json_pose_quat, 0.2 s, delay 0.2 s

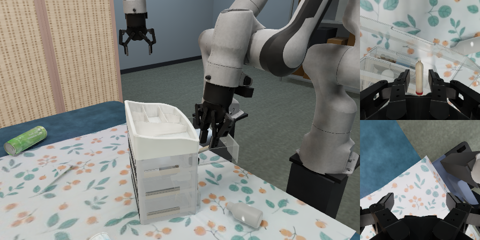R 271 -441 306, -1 2 -100, -82 57 2, 85. L 399 92 172, 20 -2 -98, 7 100 -1, 32. Camera 876 536 527, -59 -69 -42, -76 65 0
{"right": {"position": [0.271, -0.441, 0.306], "rotation": [0.001, 0.463, -0.886, -0.012], "gripper": 0.085}, "left": {"position": [0.399, 0.092, 0.172], "rotation": [0.102, 0.037, 0.994, -0.008], "gripper": 0.032}}

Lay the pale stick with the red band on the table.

{"right": {"position": [0.270, -0.441, 0.306]}, "left": {"position": [0.400, 0.091, 0.163], "rotation": [0.104, 0.036, 0.994, -0.005], "gripper": 0.029}}
